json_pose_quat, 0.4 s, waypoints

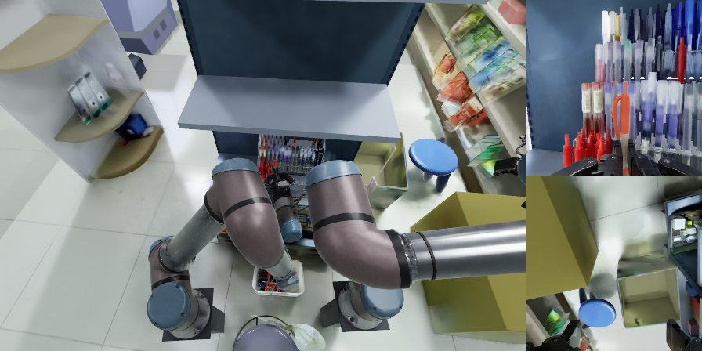R 243 -661 432, 43 -21 -88, 42 91 -1, 87. L 507 -37 142, 98 11 -15, 10 -99 -3, 8. Camera -102 23 998, 57 -1 -82, -4 -100 -2
{"right": {"position": [0.243, -0.661, 0.432], "rotation": [0.238, 0.205, 0.948, -0.058], "gripper": 0.087}, "left": {"position": [0.507, -0.037, 0.142], "rotation": [0.047, -0.759, -0.029, -0.648], "gripper": 0.008}}

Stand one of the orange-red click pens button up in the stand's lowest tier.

{"left": {"position": [0.530, -0.029, 0.139], "rotation": [0.047, -0.759, -0.028, -0.648], "gripper": 0.000}}
